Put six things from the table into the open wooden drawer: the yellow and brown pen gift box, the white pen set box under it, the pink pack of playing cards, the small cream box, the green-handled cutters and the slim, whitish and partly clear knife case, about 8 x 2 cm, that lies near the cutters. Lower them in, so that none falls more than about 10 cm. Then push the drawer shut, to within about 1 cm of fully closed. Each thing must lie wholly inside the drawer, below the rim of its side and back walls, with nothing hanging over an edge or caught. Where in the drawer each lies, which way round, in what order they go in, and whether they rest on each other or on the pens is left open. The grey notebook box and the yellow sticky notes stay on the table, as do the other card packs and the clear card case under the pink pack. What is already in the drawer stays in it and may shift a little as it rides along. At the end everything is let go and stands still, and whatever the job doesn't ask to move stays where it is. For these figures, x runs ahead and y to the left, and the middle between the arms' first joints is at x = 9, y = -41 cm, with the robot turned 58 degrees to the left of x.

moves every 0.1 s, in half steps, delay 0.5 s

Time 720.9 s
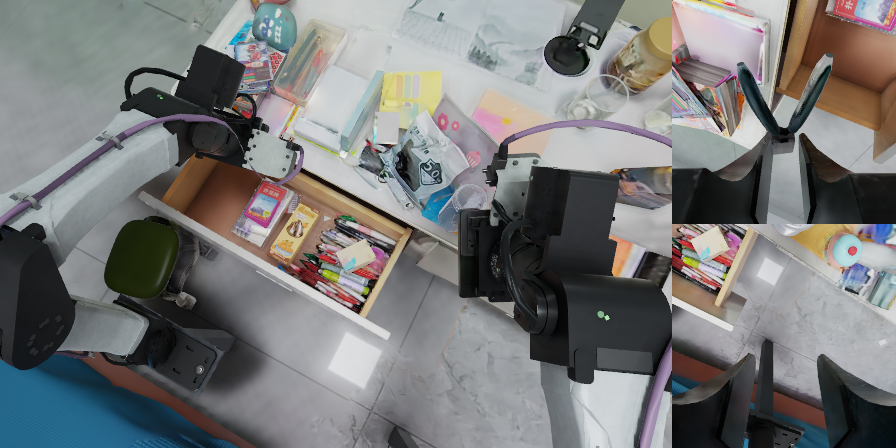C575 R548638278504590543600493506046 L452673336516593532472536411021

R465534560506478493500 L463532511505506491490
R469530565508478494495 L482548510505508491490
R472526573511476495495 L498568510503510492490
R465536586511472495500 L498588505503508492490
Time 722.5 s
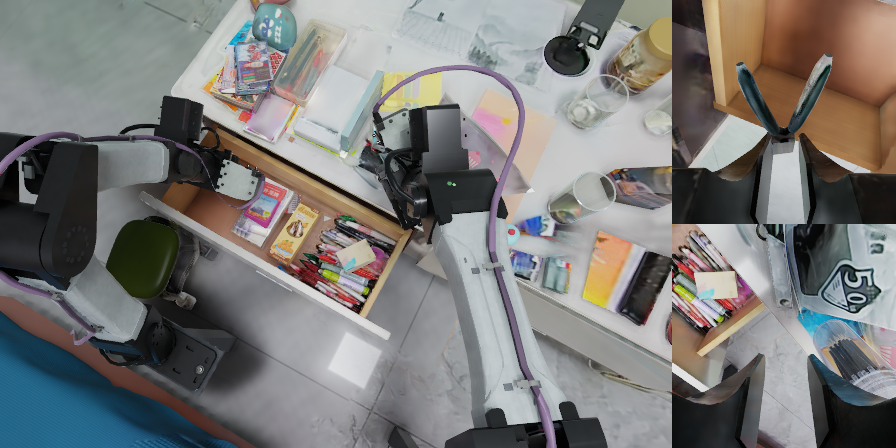C575 R531666308495591540588485545034 L435710337515594531472534410021

R488518533506488504500 L504558509508504492490
R488510529506490504500 L506542515510504492490
R490504522506492504500 L507530523511504491490
R490502522506494504500 L507520521510504492490
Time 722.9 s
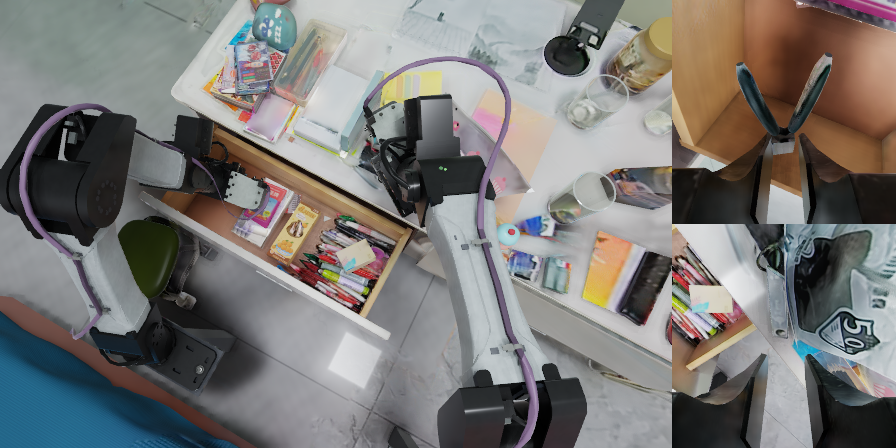C575 R530671314492591540585485551030 L435725337515594531473534410021

R491504519504494505500 L505512513506504493490
R490504517504494505500 L505500511506504493516
R491504515503496503500 L504498509503504492516
R493502509 L505500507503504492514
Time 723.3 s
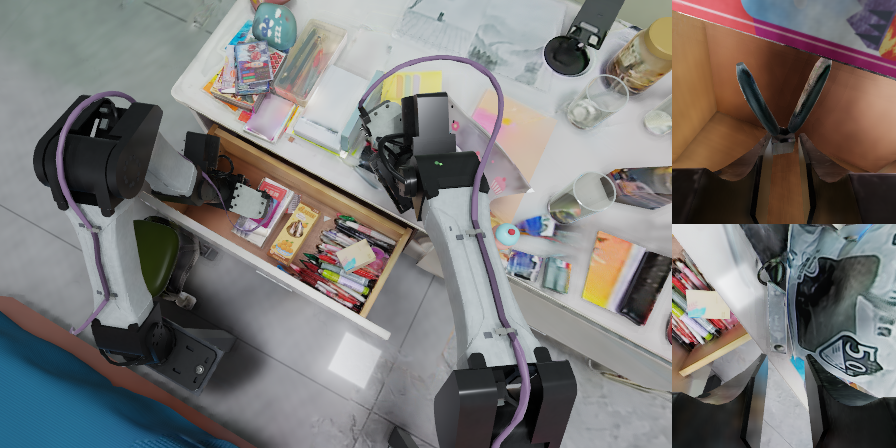C575 R529673316490591541583485554030 L435735337515593532473535411021

R498500505 L503502503501504493500
L503502501500504496500
L503504497
L502476495
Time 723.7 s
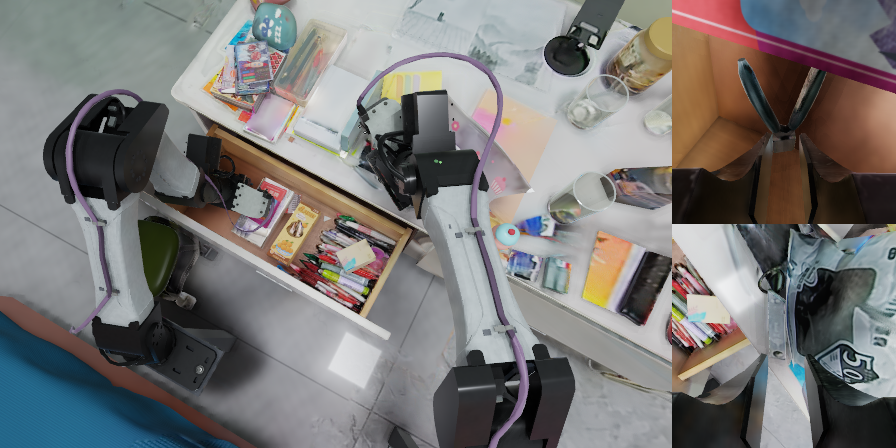C575 R528673317488590542582485555030 L435736338516593534473537411035

L500450496
L498420496
L498398496
L498402490
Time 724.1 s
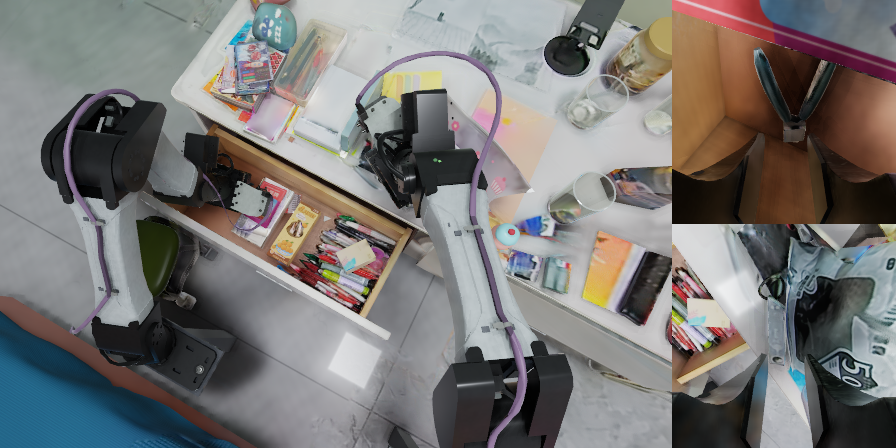C575 R528673318488590542582485555030 L435736339518592535472539412035

L495412478492498501500
L492420466487498501500
L491422463487498501500
L487416469489496500500
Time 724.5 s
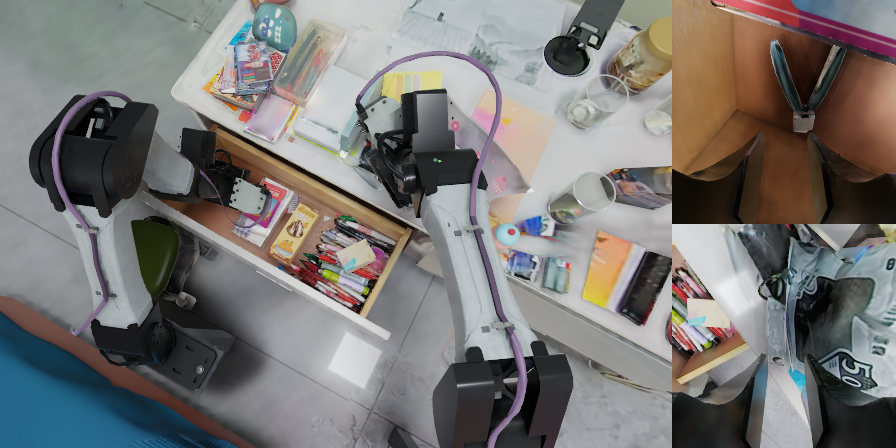C575 R528673318488590542582485555030 L436727341519591537472541413036

L485412474490496502500
L483412479490494502500
L477408486492492501500
L469406487492490501500
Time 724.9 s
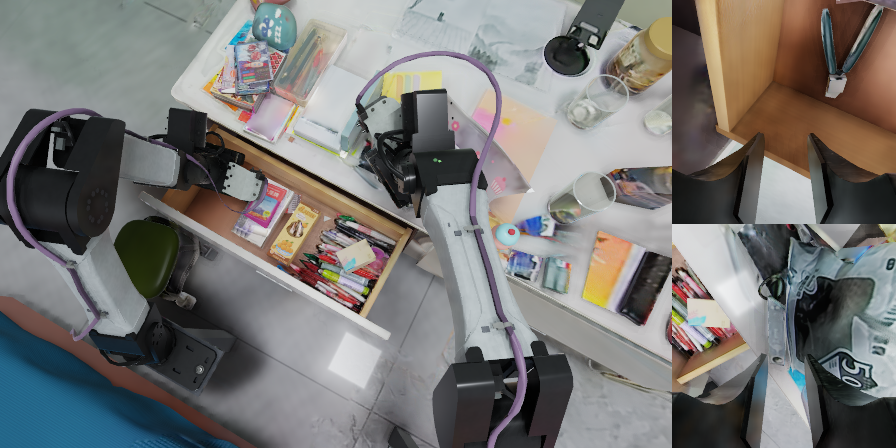C575 R528673318488590542582485555030 L436713342520590538472542414036

L466410486492488501500
L461410486492488501500
L461418484492488501500
L463424483492488501500
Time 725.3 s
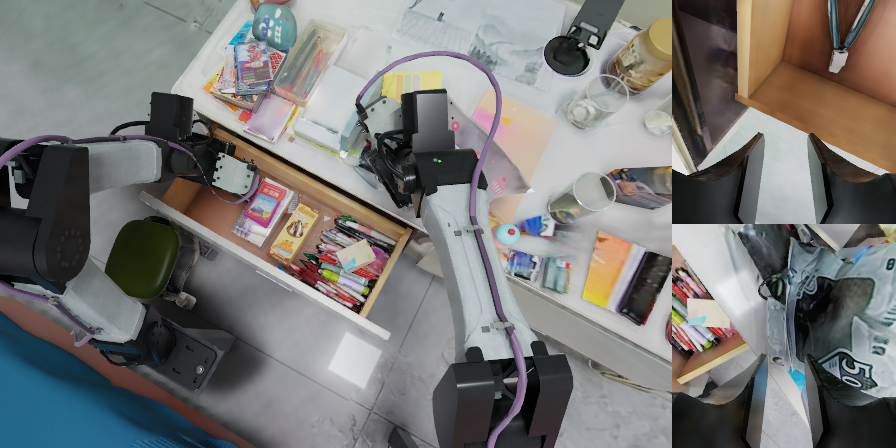C575 R528673318488590542582485555030 L433698342519591538475542413036

L471438482494490500500
L479446481494492502500
L481450482496492502500
L481450486498494501500
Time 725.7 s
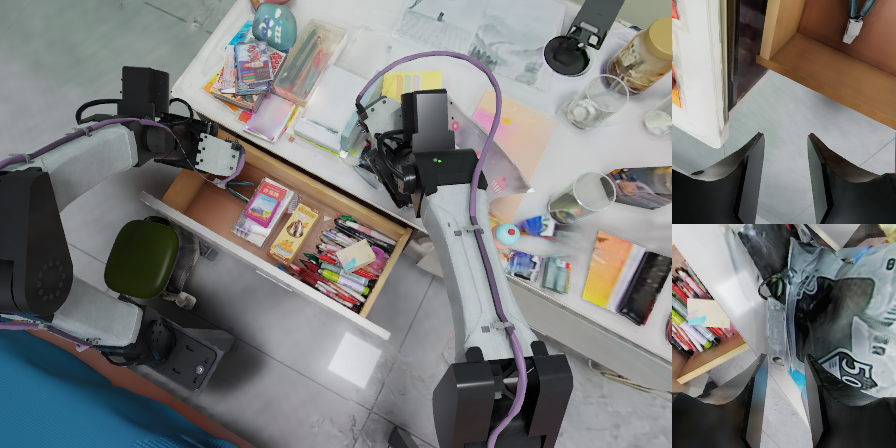C575 R528673318488590542582485555030 L428687344517591538480541411036

L481450491500492500500
L484454492501494502500
L490456491
L490456491501496502500
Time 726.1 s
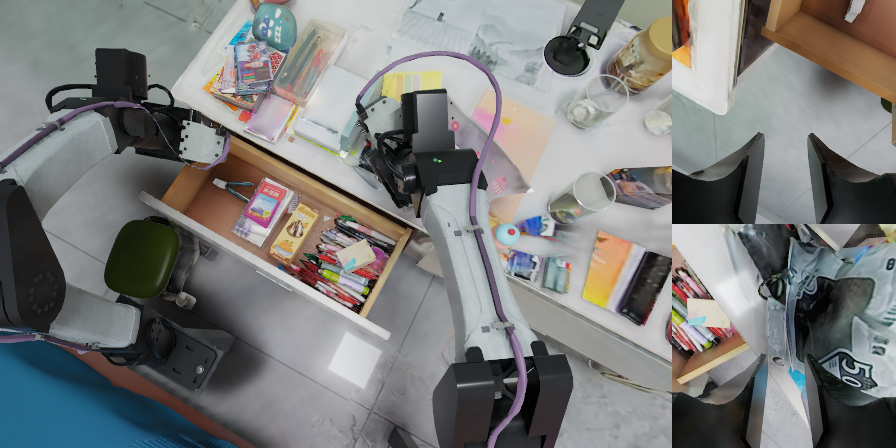C575 R528673318488590542582485555030 L424681343515592537483539409036

L488456492
L488456492503494501500
L492462490
L494466492
